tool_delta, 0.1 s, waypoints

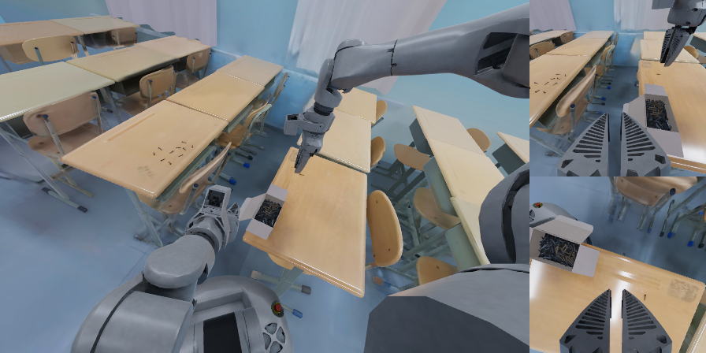R 209 488 529, 0 100 1, 7 -1 100, 21. L -25 493 336, 14 60 79, 98 0 -18, 23. Base. Head -18 48. Camera 613, 12 72 68, 99 -17 0

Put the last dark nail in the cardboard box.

R475549529500500498501 L500499500501500500501 B500500500 E505497
